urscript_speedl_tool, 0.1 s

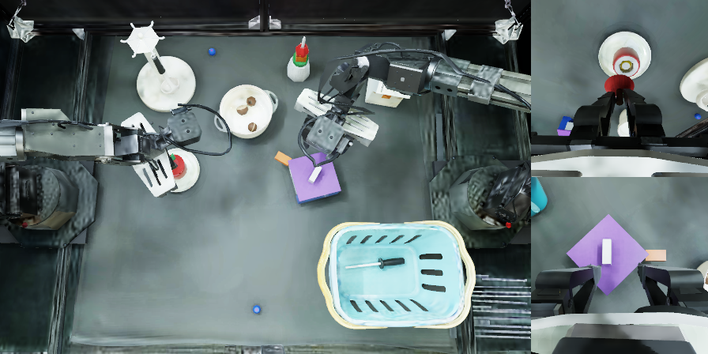R 110 729 210, -25 87 -43, -87 -1 50, 38. L -187 731 185, 24 96 12, -46 0 89, 9. Camera 850, 0 98 21, 100 0 0

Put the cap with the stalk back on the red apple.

speedl(in_tool([0.000, 0.000, 0.000, 0.00, 0.00, 0.00]), a=5) # right
rq_move(97) # right
speedl(in_tool([0.020, 0.011, 0.035, -0.01, 0.00, 0.05]), a=5) # left
rq_move(255) # left
